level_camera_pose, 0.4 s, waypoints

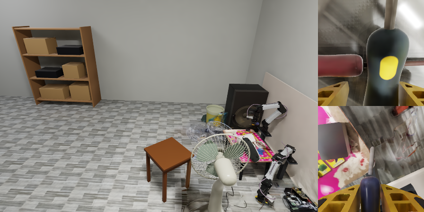R 1225 1248 2072, -4 99 10, 50 -7 86, 19. L 1018 1623 1243, 7 100 -6, -79 2 -61, 52. Camera 1640, 0 43 90, 100 0 0
R806812768496599510550493586019 L755906561507600494421502439052

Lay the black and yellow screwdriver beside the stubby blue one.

R805809752495599515546489588000 L754904559506600494420501440047
